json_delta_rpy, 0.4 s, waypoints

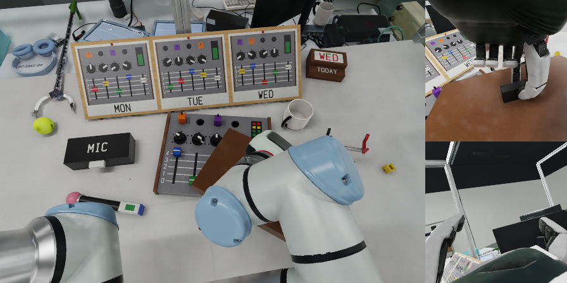R 774 -791 378, 59 72 38, 81 -50 -30, 94, tips 37 78 213, 34 190 206, 11 102 144, -14 105 142, -31 108 141. L 335 -182 166, -12 5 -99, 80 -59 -12, 19, tips -28 101 209, -31 136 210, -14 98 148, 10 103 143, 26 109 141. Camera 157 -4 779, 46 -5 -89, -12 -99 0

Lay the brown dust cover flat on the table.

{"left": {"position": {"x": -71.9, "y": -65.9, "z": 24.8}, "rotation": {"roll": -2.1, "pitch": 1.0, "yaw": -14.7}, "grip": 0.00, "thumb": {"thumb_x": -0.1, "thumb_y": -0.3, "thumb_z": 0.2}, "index": {"index_x": 0.0, "index_y": -0.3, "index_z": -0.1}}}
